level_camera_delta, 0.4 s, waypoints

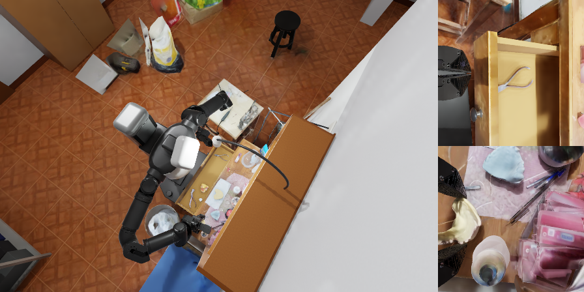R -121 1553 -59, 21 97 -10, -38 -1 -92, 68. L -64 1632 548, 52 77 -36, -57 0 -82, 0. Camera 1705, 0 95 32, 100 0 0

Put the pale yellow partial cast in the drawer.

R499457500499500498477 L500500500500500500500
